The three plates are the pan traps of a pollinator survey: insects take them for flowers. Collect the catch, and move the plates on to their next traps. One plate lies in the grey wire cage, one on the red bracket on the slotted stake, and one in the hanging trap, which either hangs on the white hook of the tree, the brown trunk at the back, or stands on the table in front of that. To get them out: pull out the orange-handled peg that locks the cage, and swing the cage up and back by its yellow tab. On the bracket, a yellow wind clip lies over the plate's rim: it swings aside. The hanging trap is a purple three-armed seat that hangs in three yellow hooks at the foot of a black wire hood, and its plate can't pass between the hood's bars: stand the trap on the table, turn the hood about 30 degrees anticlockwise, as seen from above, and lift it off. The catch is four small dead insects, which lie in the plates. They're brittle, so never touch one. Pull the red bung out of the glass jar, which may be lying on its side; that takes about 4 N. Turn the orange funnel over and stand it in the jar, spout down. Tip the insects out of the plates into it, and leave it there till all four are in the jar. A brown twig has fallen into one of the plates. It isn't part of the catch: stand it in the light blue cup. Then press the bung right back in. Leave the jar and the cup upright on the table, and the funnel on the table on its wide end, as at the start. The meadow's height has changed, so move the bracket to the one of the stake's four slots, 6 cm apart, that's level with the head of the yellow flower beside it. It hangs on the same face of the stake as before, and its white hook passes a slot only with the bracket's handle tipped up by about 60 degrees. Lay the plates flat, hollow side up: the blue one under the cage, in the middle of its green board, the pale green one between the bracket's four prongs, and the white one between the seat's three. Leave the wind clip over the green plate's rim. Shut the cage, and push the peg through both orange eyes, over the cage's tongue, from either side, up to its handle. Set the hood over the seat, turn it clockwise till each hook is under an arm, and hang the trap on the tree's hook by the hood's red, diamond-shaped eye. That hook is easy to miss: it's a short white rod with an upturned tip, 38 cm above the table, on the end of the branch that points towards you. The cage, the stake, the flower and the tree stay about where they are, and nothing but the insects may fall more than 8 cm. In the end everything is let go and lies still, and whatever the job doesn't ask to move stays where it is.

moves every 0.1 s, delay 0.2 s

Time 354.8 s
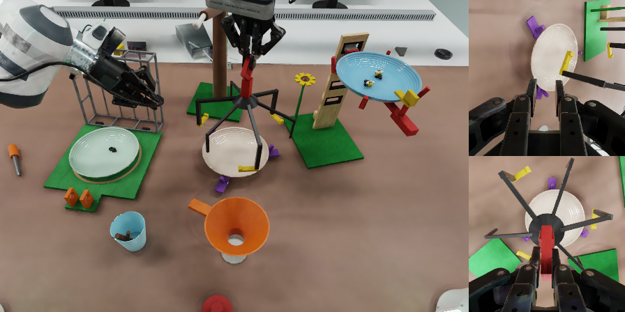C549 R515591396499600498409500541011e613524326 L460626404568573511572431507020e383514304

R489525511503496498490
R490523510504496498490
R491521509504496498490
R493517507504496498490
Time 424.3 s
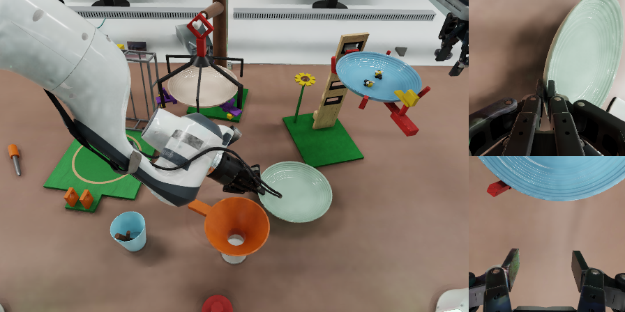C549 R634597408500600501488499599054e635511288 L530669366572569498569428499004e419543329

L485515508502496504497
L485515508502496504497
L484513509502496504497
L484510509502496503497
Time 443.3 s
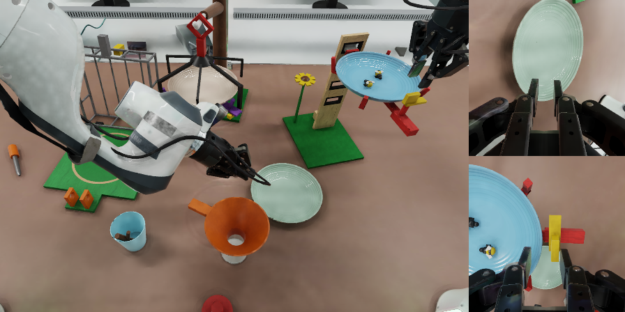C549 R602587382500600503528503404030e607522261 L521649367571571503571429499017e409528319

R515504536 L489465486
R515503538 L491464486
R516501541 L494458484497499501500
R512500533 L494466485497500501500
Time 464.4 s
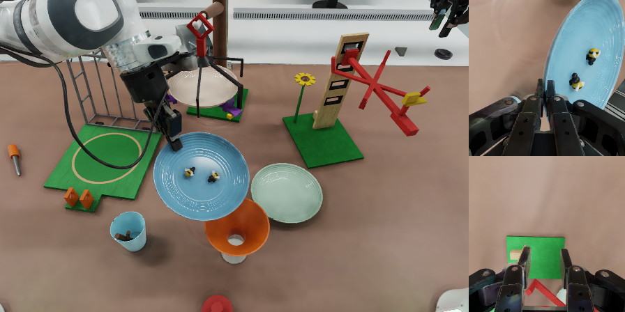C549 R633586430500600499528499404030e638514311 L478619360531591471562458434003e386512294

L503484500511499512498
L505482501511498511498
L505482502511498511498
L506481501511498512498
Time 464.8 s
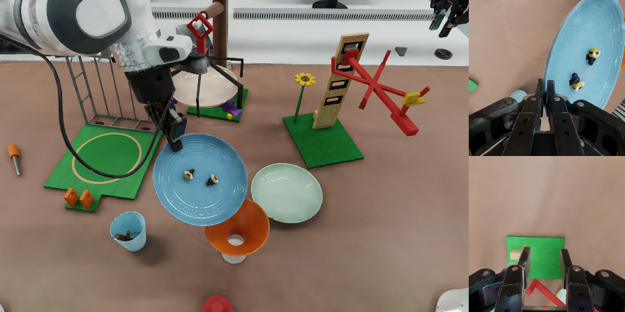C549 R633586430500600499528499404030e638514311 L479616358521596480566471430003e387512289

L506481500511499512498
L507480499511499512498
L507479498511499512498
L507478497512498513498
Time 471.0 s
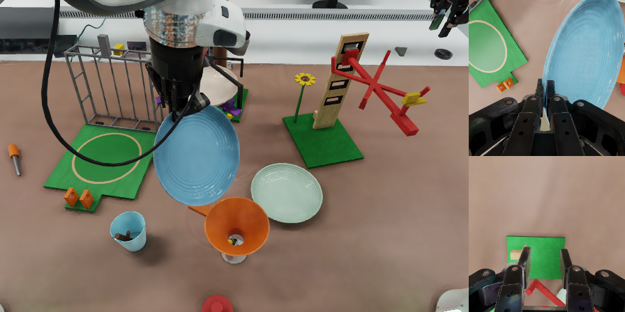C549 R633586431500600500528500404030e638514311 L480592356486598514576519438003e388512284

L461499516499494488498
L460498516499494488498
L459498515499493487498
L455497518498492485498
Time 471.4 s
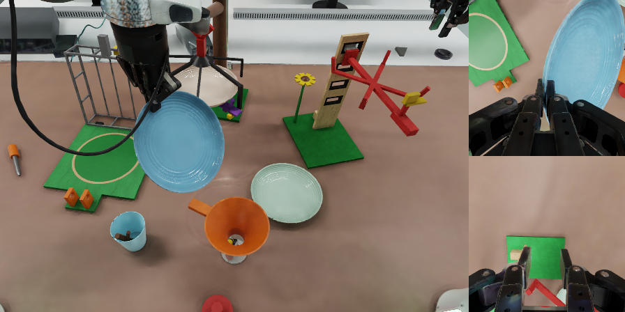C549 R633586431500600500528500404030e638514311 L469591361495599509582509443003e383511276

L462498515499494488498
L461498516499493487498
L461498515498493486498
L458499518498492484498
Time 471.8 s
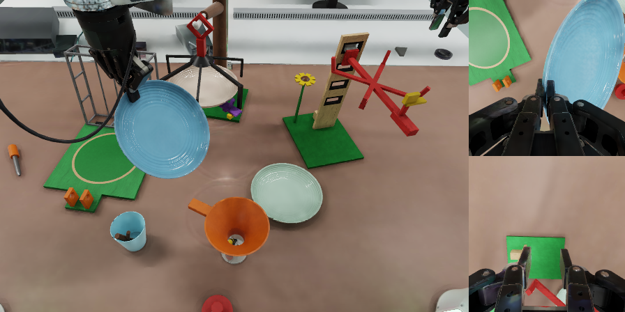C549 R633586431500600500528500404030e638514311 L458590367504600505586499449003e379511271

L465499514499493487498
L463500515499493487498
L463500515499492486498
L460501518499491484498
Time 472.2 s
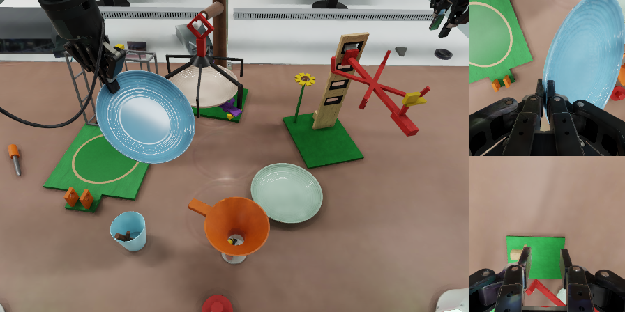C549 R633586431500600500528500404030e638514311 L449590372513599501588489455003e376512269

L467501514500493487498
L465503514500492487498
L465504514500492486498
L461506517499491484498
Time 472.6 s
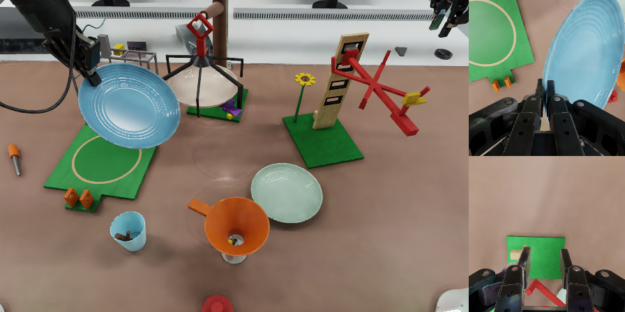C549 R633586431500600500528500404030e638514311 L437591378524597499590477463003e374512269

L468505513500492487498
L468509514500492487498
L470513515500492487498
L467518519499491486498
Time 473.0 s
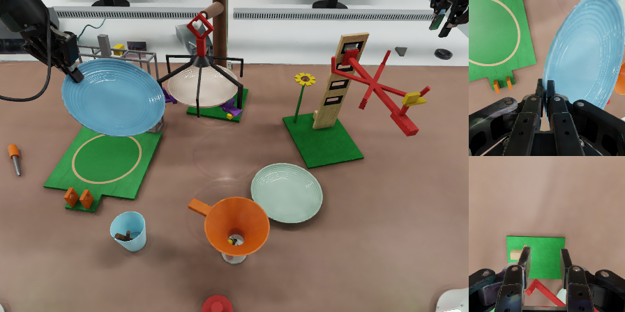C549 R633586431500600500528500404030e638514311 L427592382534594497589466470003e372512270

L474516516500493488498
L474522518500493488498
L476526519500493488498
L473531521499492488498
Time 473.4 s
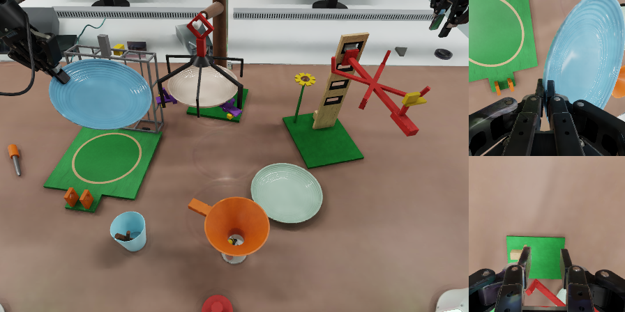C549 R633586431500600500528500404030e638514311 L418596386543590497587457477003e371511272

L478525517500493490498
L479529516500493491498
L481532515501493491498
L480537515501493491498
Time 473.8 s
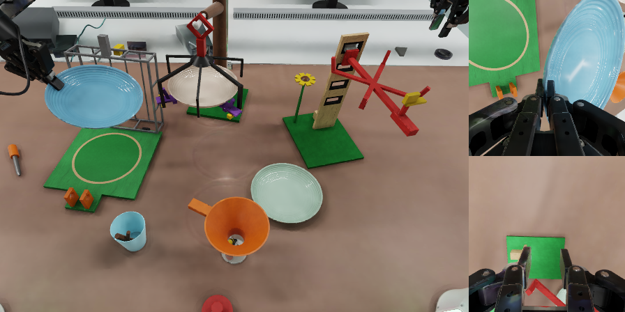C549 R633586431500600500528500404030e638514311 L410604390551586497585450483003e370511278

L483531512501494492498
L483533512501494493498
L483536513502494493498
L482541513502494492498
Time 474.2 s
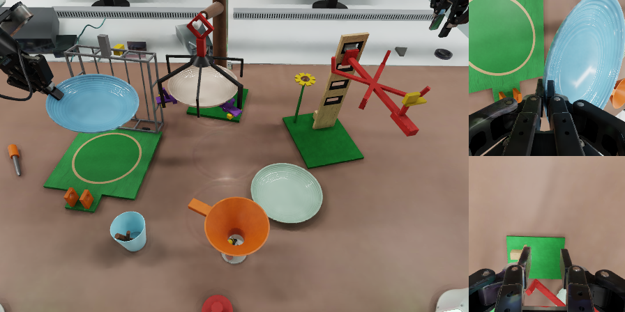C549 R633586431500600500528500404030e638514311 L406614393556583497582444488003e370511285

L485533510502494494498
L484536510502494494498
L484537510502494494498
L483541511502494494498
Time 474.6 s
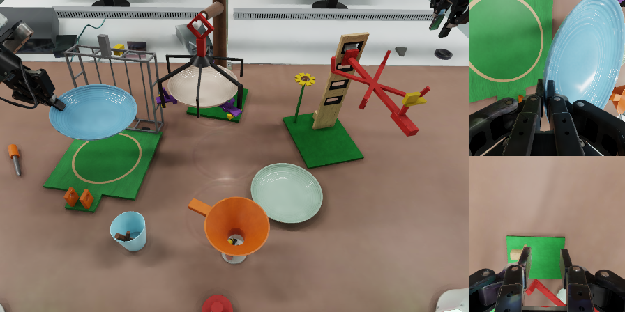C549 R633586431500600500528500404030e638514311 L402625395560580497580440491003e371512294

L484534509502494495498
L484536510502494495498
L484537512502494495498
L482541514502494495498
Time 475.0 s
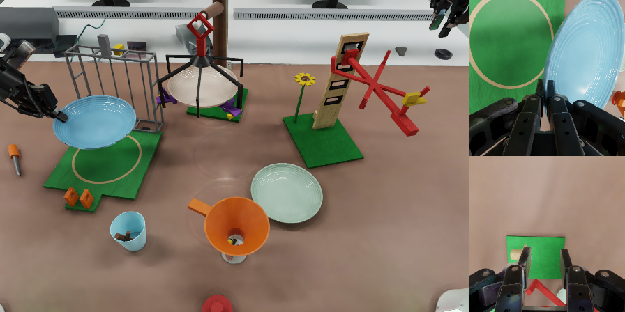C549 R633586431500600500528500404030e638514311 L399636397563578497577437494003e371513303

L484532513502495496498
L484535513502495497498
L486538513502495497498
L487536512503495497498
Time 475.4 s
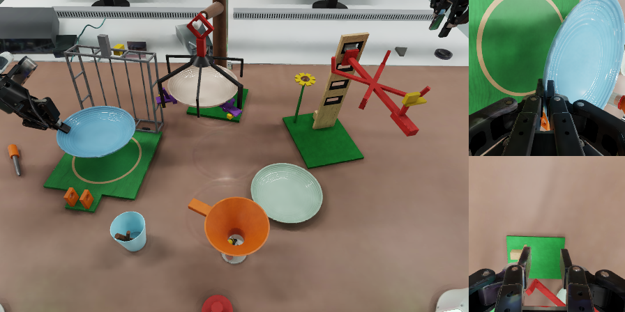C549 R633586431500600500528500404030e638514311 L396647398566575498575434496003e372517312

L488538510503495497498
L490537509503495498498
L492529508503495499498
L493524508503496499498
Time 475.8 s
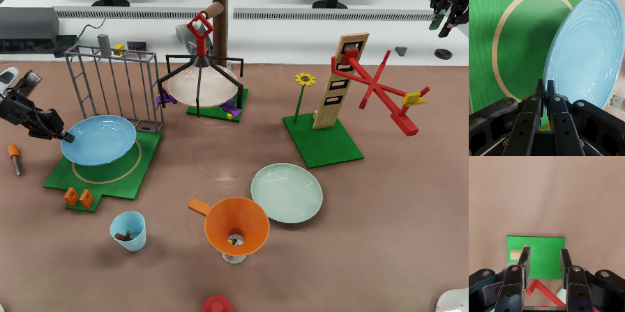C549 R633586431500600500528500404030e638514311 L395657399567574498574433497003e372521322

L494519507504496499498
L494512507504496499498
L494512506504496499498
L494511506504496499498
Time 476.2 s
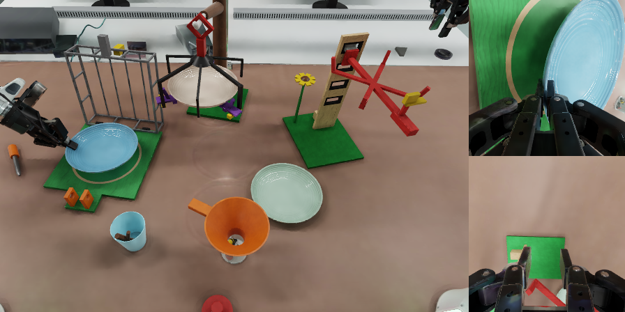C549 R633586431500600500528500404030e638514311 L394665399568574498574432497003e372525328

L494511506504496499498
L494509506503495500498
L494509505503495500498
L494509505503495499498
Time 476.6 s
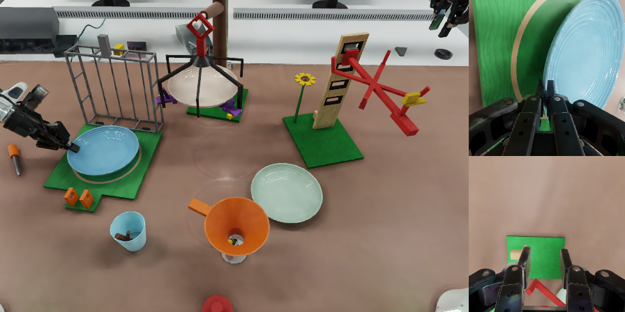C549 R633586431500600500528500404030e638514311 L394668399568574498574432497003e373526330

L494510505503496499498
L494510505504496499498
L494507505504496499498
L494504505504496499498
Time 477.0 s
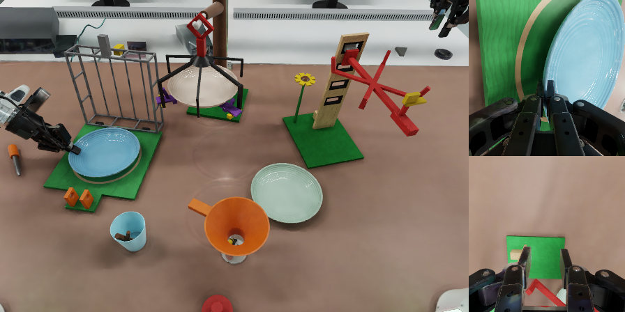C549 R633586431500600500528500404030e638514311 L394670399568574497574432497003e373527332

L494502505503495500498
L494501505503495500498
L494501505503495499498
L494500505503495499498
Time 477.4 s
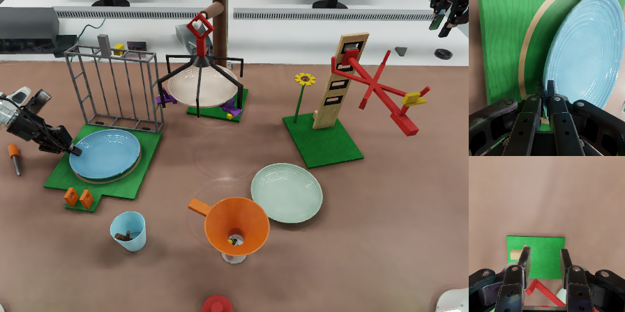C549 R633586431500600500528500404030e638514311 L394672400568574498574432497003e373528333

L494500504503495499498
L494500504503495499498
L494500504503495499498
L494500504503495499498
L494500504503495499498
L495501502503497500498
L496501499
L499501496
L501500496
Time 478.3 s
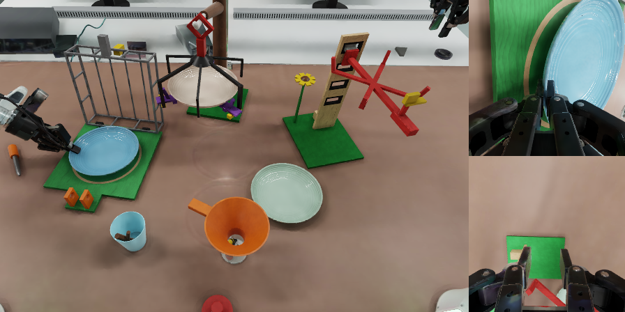C549 R633586431500600500528500404030e638514311 L393672402568573502573432498003e372528333

L501500496
L501500496
L501500496
L501500496
L501500496
L500499497
L500498498
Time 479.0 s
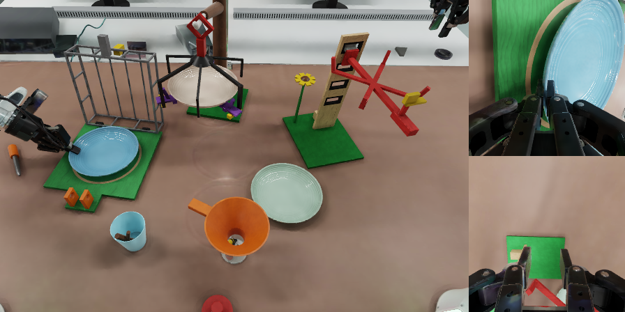C549 R633586431500600500528500404030e638514311 L393672401568573502573432498003e371528333

L500497499
L500497499
L500497499500500500514
L500497499500500500514
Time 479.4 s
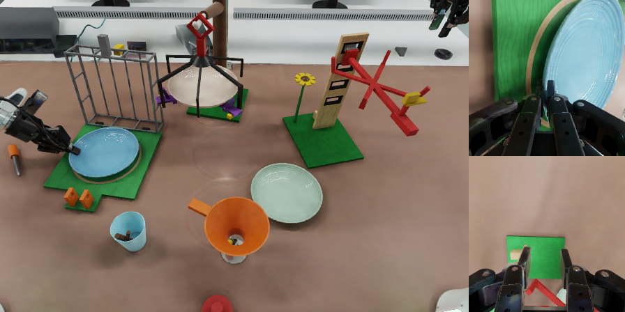C549 R633586431500600500528500404030e638514311 L393673401568573502573432498003e371528333

L500497499500500500514
L500497499
L500497499
L500497499
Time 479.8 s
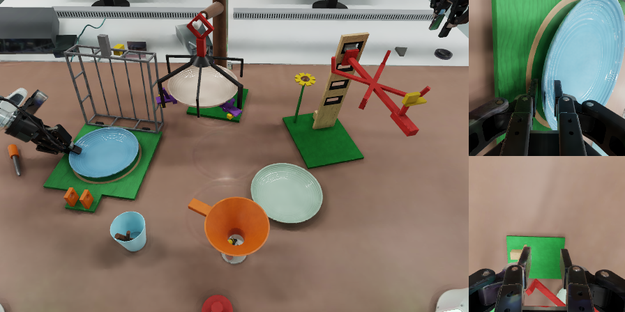C549 R633586431500600500528500404030e638514311 L393673401568573502573432498017e371528333

L500497499
L500498499
hold
hold
hold
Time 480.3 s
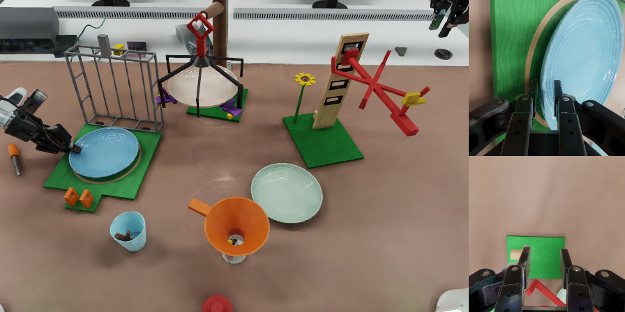C549 R633586431500600500528500404030e638514311 L393672401568573502573432498017e371528332

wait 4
R498498491501498500500 L495495499
R497496482501495499500 L490490499
R496493468502492498500 L486486499
R497491456503491497500 L483484498
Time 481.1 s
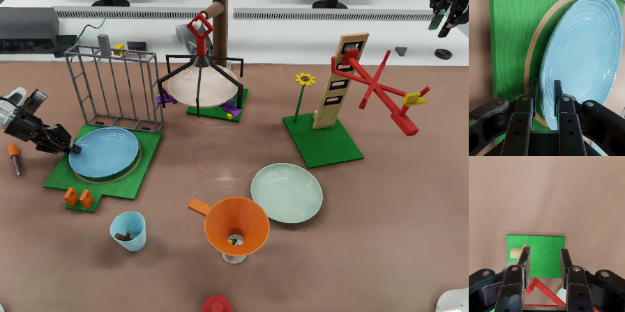C549 R632586430499600499529500404030e637514310 L393672401568573503573432498017e371527332

R498490451503491496500 L484483495
R498490447504489494505 L485483494
R497492446504488494505 L486484493497501499500
R494493445504487495505 L486484494497501500500
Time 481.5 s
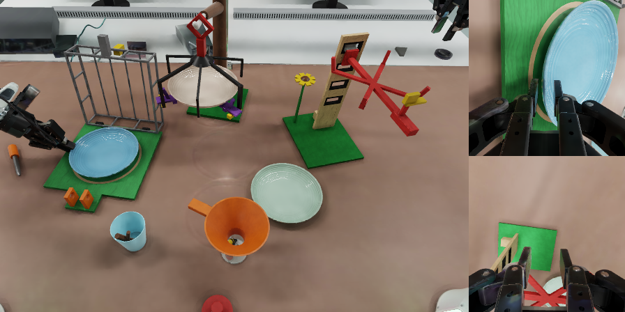C549 R630583420497600501539502408030e628512300 L389668402568574505574433497017e370526330

R496497459503491496500 L490488494496501500500
R495498459503489496500 L490488494496501500500
R492499457503486497500 L489487494496501500500
R491500460502485497500 L489487494496500500500
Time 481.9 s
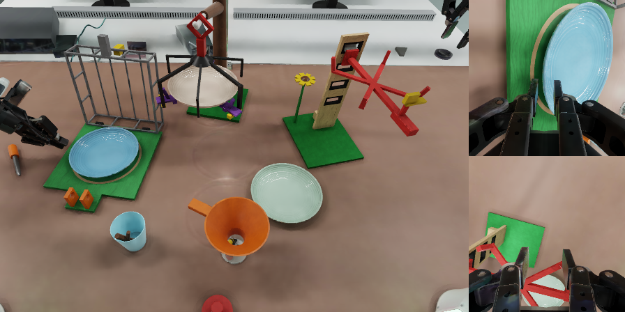C549 R629580408500600504549504413035e618513286 L386665402568573505574432496017e369524327

R489500456503483497505 L491490494497500500500
R487499452503480496505 L494493494497501500500
R489501461502485497505 L496496494497501500500
R488501460503483497500 L497497494496501500500
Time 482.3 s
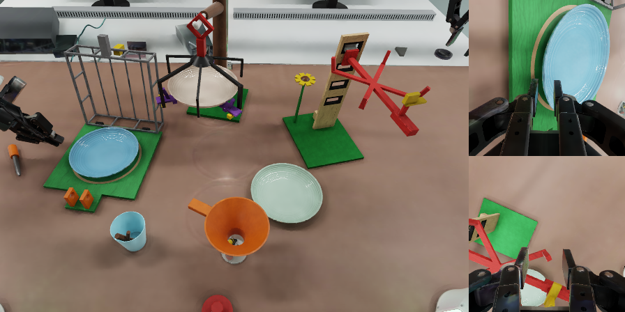C549 R626579397501600508564505423038e612517272 L383662402568573505574432497017e369523326

R487502459503481497500 L497497494496501500500
R485503456503478497505 L497497494496501500500
R483503455503476497505 L497497495496501500500
R482504455504475496508e509526446 L497497495496501500500
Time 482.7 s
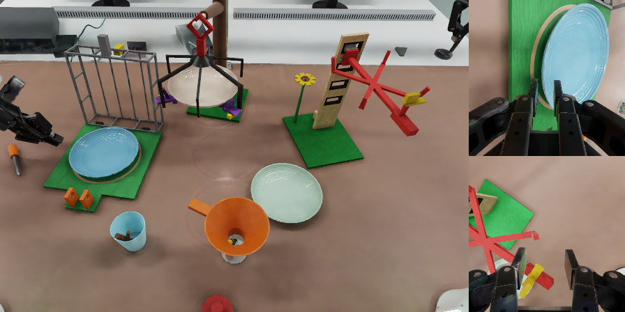C549 R623578388502599512576506435040e610521261 L383661402568573505574432497017e368523325

R482504457504475496500 L497498495497501500500
R482506460504475496505 L497498495497501500500
R484507463504475496500 L497498495497501500500
R485509467504475496505 L497497495497501500500
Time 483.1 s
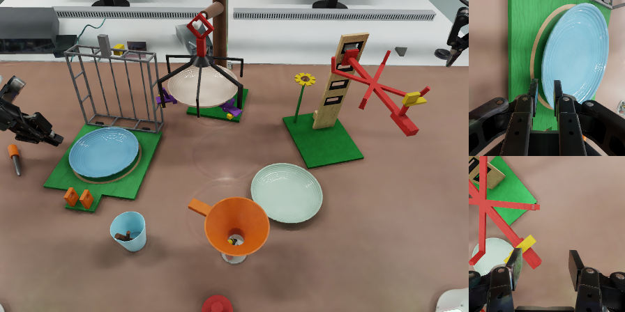C549 R617578376500598517591507460049e613528246 L383661402568573505574432497017e368523325

R485510471504475496500 L497497495497501500500
R484513478504475496506 L497497496497501500500
R483516485505476496500 L497497497
R483522499505476496505 L497498497
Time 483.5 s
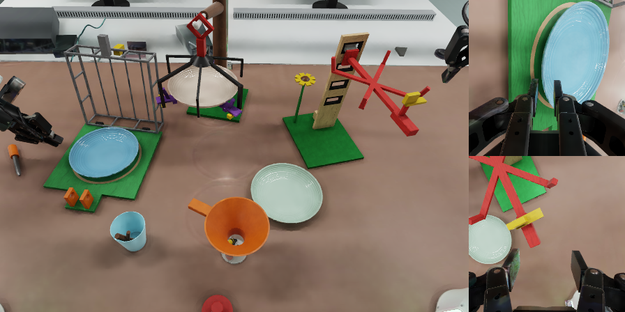C549 R612579367498598521599505486053e618534235 L383661401568573504574432497017e368523325

R483528509505475496500 L497498498
R488523509503483497500 L497498498
R491525509502488498500 L497498498
R492525509500491498500 L497498498
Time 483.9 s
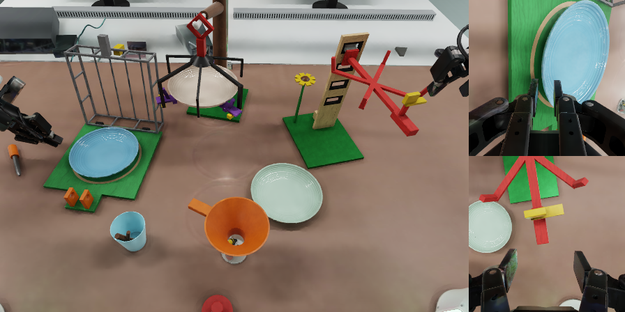C549 R607584366495596526599502511058e624537230 L383661401568573504574432497017e368523325

R492525509500492498500 L497498498
R492525509499493498500 L498498499
R492520507499495498500 L499498501
R492518505499497499500 L499498502
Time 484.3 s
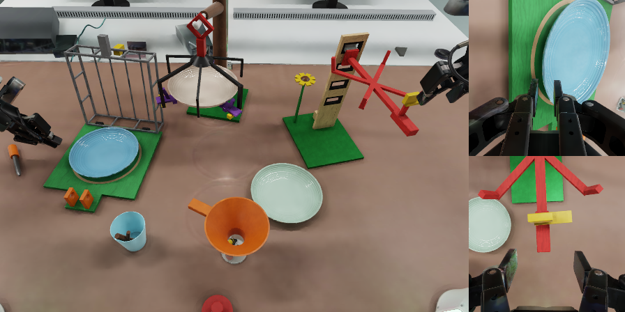C549 R606590368493596528598501521058e627536231 L383661400568573503574432497017e368523325

R493515504 L500499503
R494515503 L500499503
R494515502 L500500503
R494515502 L500500503
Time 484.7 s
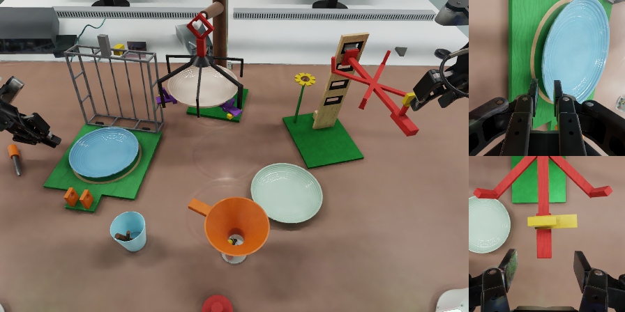C549 R605594370492596528597501523058e627535232 L383661400568573502573432498017e368523325

R494514502 L500500503
R494511502 L500500503
R494508501 L500500503
R494506501 L500500502
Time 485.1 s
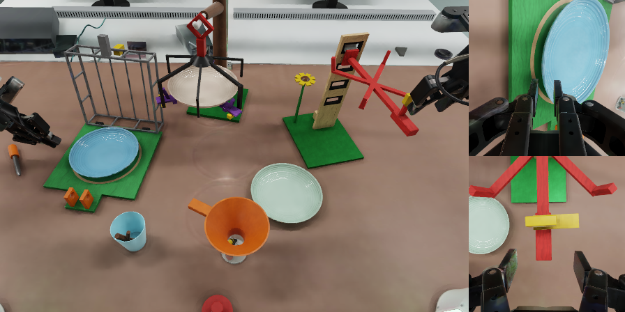C549 R605597370492596528597501523058e627535232 L383661400568573502573432498017e368523325

R494505502
R494505502
R494505502
R494505501
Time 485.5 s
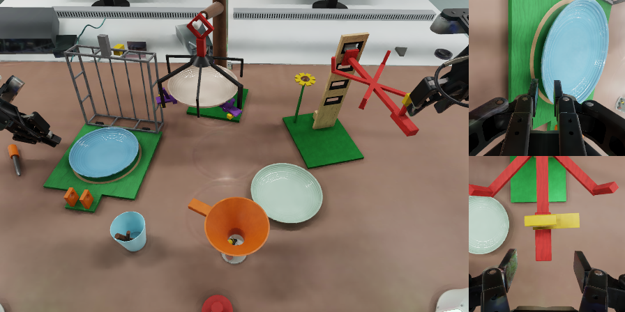C549 R605598370492596528597501523058e627535232 L383661400568573502573432498017e368523325

R494505501
R494505501
R495504502
R496503502
R496503501
R496503501
R496503501
R496503501
R496503501
R496503501
R496502501
R497501501
